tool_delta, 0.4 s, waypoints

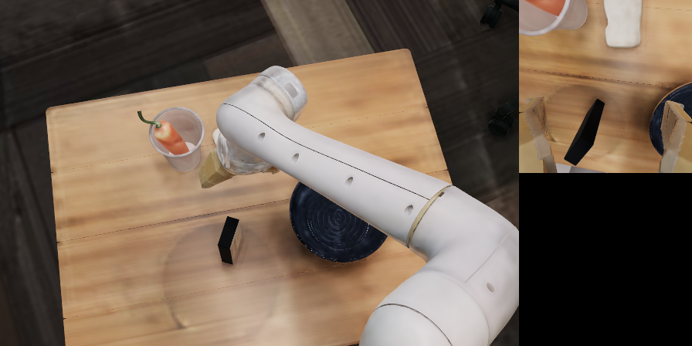R -37 1093 401, -13 99 0, 95 12 28, 119. Camera 1253, 0 94 35, 100 0 0

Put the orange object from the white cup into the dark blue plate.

R578453472521524423455
